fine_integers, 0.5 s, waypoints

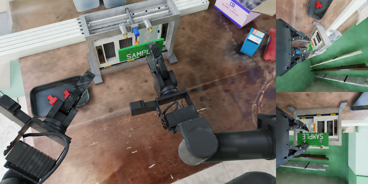R 559 -138 208, 100 -3 -1, 1 0 100, 58. L 487 79 258, 75 -62 -24, -9 -46 88, 47. Camera 155 50 783, 42 -15 -89, -34 -94 0
55910,-13775,20835,12277,11920,11839,5780,48668,7933,25782,18642,4311,9078,4733

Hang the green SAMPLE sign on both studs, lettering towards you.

56221,-13814,22189,12284,11854,11736,1652,48662,7929,25765,18646,4313,9083,4824
